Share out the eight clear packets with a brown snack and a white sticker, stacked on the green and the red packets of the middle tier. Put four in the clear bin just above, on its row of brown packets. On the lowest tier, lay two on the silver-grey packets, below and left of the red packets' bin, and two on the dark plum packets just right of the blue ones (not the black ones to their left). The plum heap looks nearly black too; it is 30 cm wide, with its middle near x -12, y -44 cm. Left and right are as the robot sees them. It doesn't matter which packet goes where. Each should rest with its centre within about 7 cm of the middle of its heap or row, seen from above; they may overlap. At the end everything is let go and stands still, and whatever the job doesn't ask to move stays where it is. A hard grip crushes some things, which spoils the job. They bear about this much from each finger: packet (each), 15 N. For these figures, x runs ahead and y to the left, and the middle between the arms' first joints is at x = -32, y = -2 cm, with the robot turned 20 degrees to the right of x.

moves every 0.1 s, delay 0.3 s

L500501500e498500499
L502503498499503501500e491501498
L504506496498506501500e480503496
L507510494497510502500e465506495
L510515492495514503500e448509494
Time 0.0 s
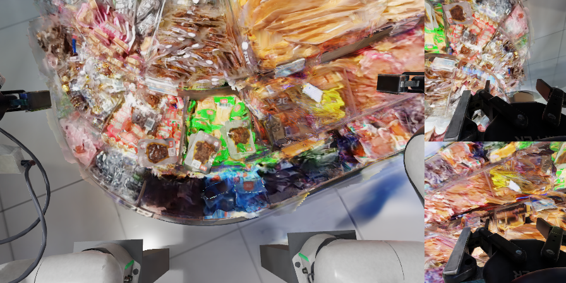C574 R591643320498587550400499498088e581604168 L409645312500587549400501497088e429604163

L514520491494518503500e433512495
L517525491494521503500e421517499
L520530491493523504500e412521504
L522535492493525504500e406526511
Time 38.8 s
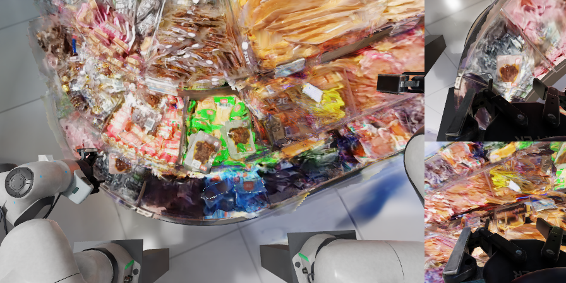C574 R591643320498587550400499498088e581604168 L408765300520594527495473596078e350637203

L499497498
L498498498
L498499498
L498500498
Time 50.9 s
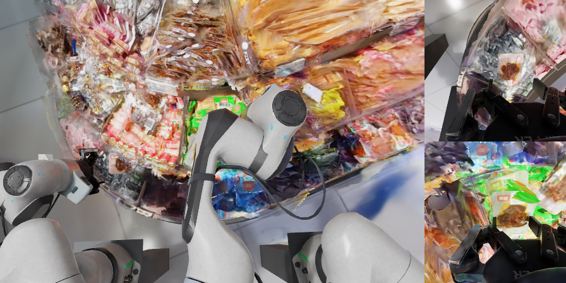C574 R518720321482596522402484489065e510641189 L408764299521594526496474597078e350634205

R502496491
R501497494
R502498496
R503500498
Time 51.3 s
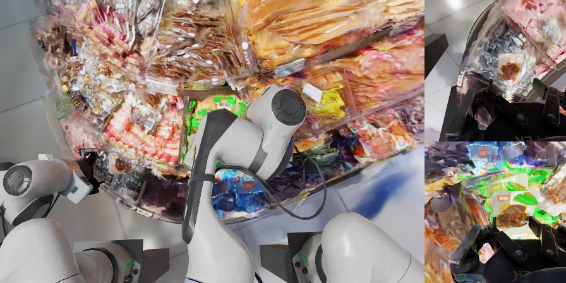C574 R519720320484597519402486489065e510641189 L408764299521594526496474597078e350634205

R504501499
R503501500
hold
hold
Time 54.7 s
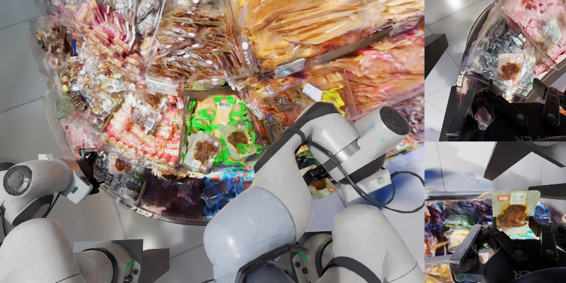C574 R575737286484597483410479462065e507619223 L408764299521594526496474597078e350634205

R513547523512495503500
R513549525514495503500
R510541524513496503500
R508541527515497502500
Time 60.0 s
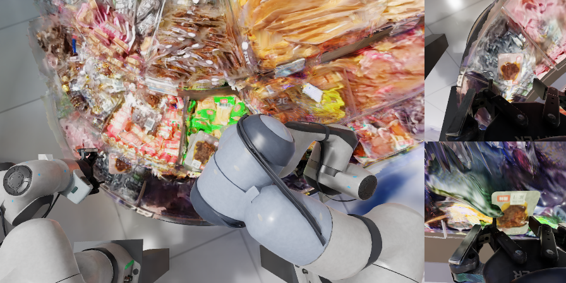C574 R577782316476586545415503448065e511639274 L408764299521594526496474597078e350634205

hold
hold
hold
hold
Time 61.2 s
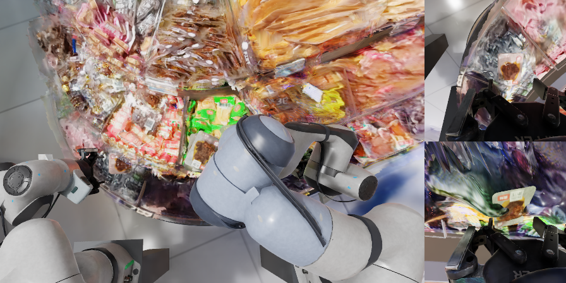C574 R578780315475586544415502448078e512636273 L408764299521594526496474597078e350634205

R489426484483512506500
R483430487483511504510
R479434490484509502510
R478440492486507501510
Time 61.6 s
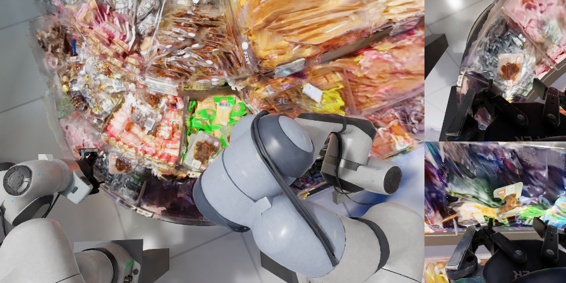C574 R582762310473590534411489457078e516621266 L408764299521594526496474597078e350634205

R480444495487506500500
R480446498489505498500
R481446502490504497500
R478443506493502495500
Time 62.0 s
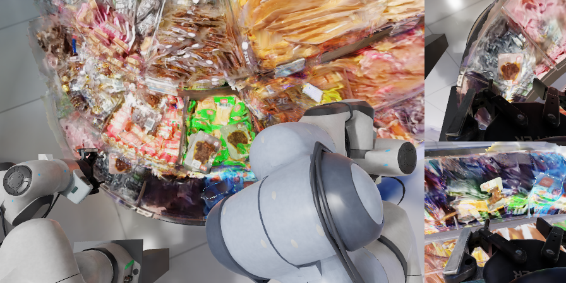C574 R575743307472593522408480467088e524600246 L408764299521594526496474597078e350634205

R475438509495501493500
R468436513499501492500
R464434515502501490500
R464443517504501489500
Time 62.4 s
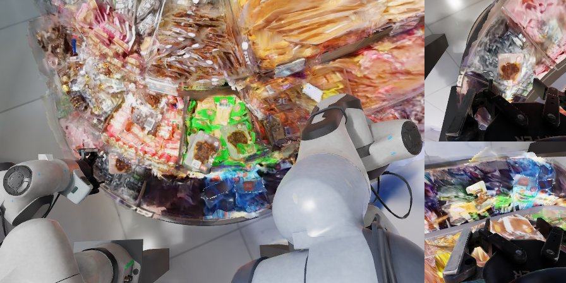C574 R566729305469594511408473473088e529594224 L408764299521594526496474597078e350634205

R464452518506502489500
R465459520506502490500
R464468523506504491500
R460475526505505492500
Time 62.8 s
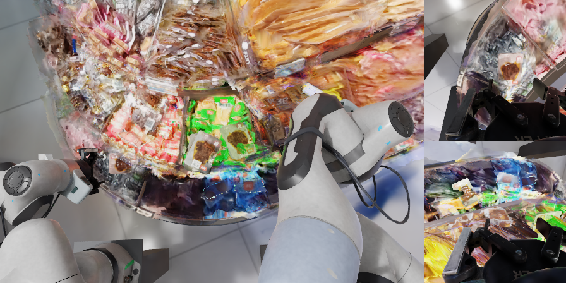C574 R553716305470595510407474475088e527601202 L408764299521594526496474597078e350634205

R457482528505505492500
R454489530505506493500
R454494532506506494500
R459497533506506494500
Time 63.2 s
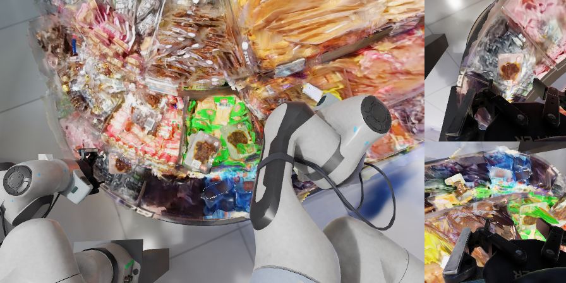C574 R542712308475596512405477479088e525609192 L408764299521594526496474597078e350634205

R467497532506506494500
R474497532506505494500
R478497532507505495500
R481497530507504495500
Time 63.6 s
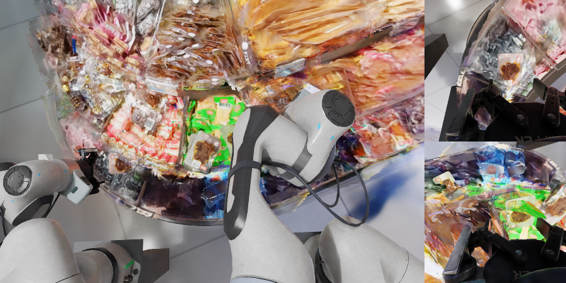C574 R530714311477597512404479484088e524612191 L408764299521594526496474597078e350634205

R484497528506504495500
R485496527506503495500
R486495527506503496500
R486495527507502496500
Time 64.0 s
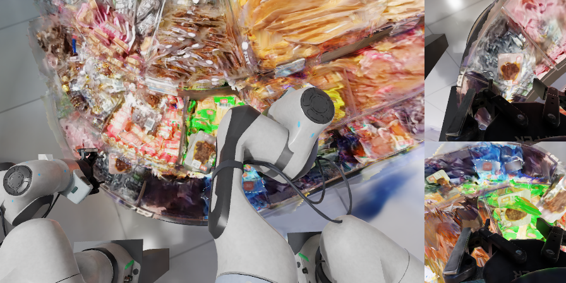C574 R525716313479597513403481487088e521613192 L408764299521594526496474597078e350634205

R487496526507502496500
R487496525506502495500
R489495524506502495500
R491493523506502496500
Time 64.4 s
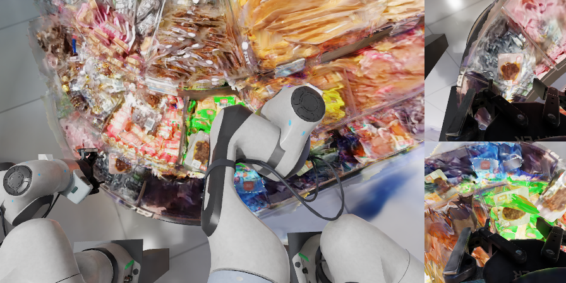C574 R523717315480597513402481488088e520614194 L408764299521594526496474597078e350634205

R493492523506502496500
R495491522507501496500
R495491522507501496500
R494491522507501496500
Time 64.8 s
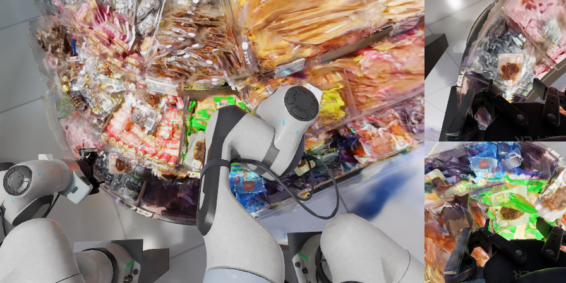C574 R521718315481597513402482489088e519614194 L408764299521594526496474597078e350634205

R495493519506501496500
R498495514504501497500
R501497509503501497500
R503498504
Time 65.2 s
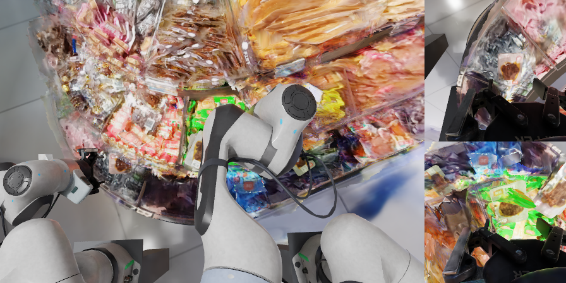C574 R520717318482597517402483489088e518616194 L408764299521594526496474597078e350634205

hold
R500500497
R499500496
R498500495e504491502
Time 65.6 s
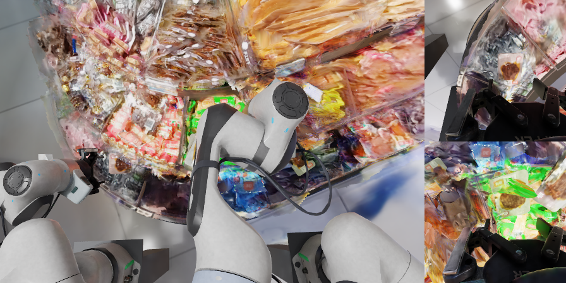C574 R521716322486597520401488490088e516620194 L408764299521594526496474597078e350634205

R498501495
R499501495
R499501495
R499500495
R499500496
R499500496
R500500497
R501499499
R502499500
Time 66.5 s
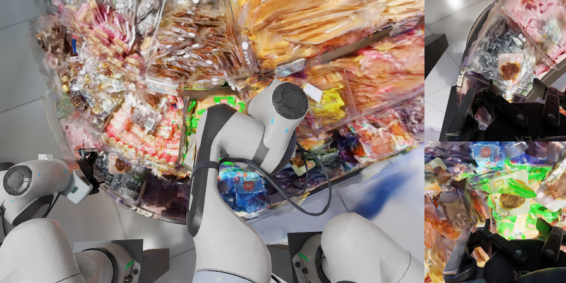C574 R520716321485597519401487490088e516619194 L408764299521594526496474597078e350634205

R502499501
R502499502
R502499502
R502500501
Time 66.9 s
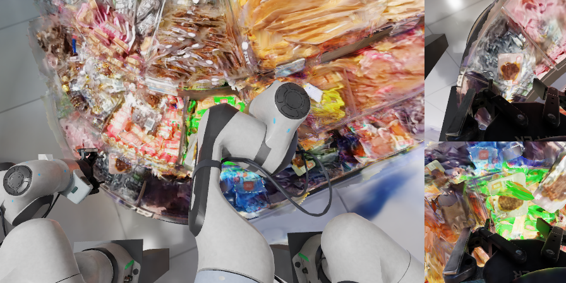C574 R520716320483597519402485490088e517618194 L408764299521594526496474597078e350634205

R502500501
hold
hold
hold
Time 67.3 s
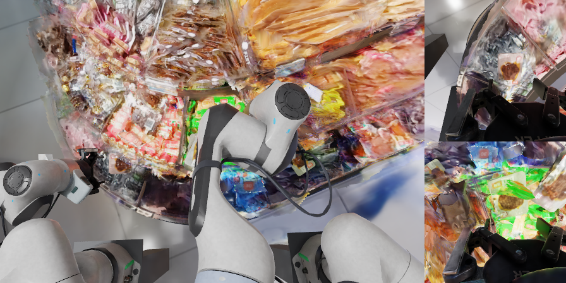C574 R520716321484597519402485490088e517618194 L408764299521594526496474597078e350634205

hold
hold
R498508496499491501493
R496515492499484503493
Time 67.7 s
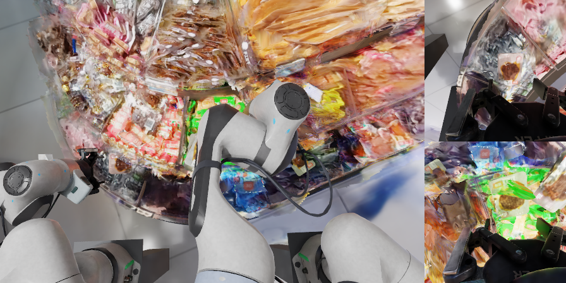C574 R520716320484597519401486490088e517618194 L408764299521594526496474597078e350634205

R496515492499486503494
R494517491498486505500
R492517493498486506500
R491517494499486507500
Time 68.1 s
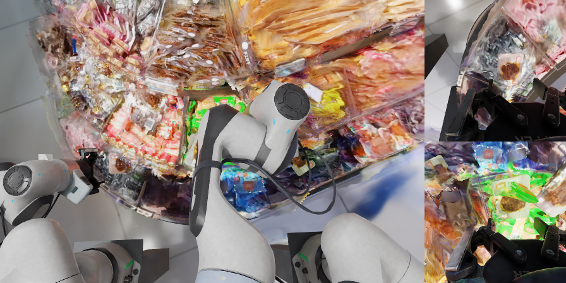C574 R521718319484597517403488479081e517617195 L408764299521594526496474597078e350634205

R492514497499490506500
R492512499499494506500
R492512500499498505500
R491512501499500505500
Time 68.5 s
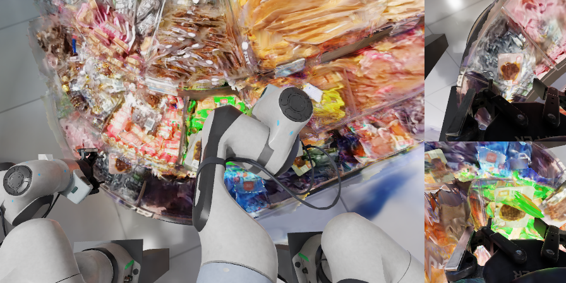C574 R520722316480597513407486465081e518615197 L408764299521594526496474597078e350634205

R491513502500500504500
R492513503500500504500
R492510504500501504500
R493507506501501503500
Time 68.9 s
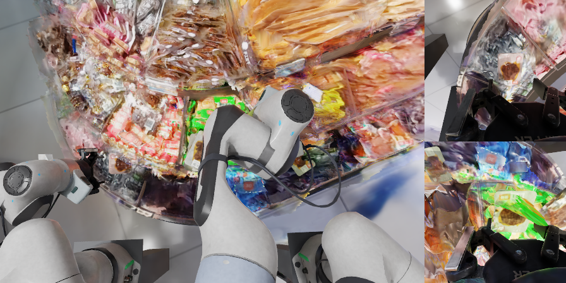C574 R519725315479597512408484463081e517614198 L408764299521594526496474597078e350634205

R493504507501501504500
R492503507501501504500
R492502508501501504500
R493502507501501503500
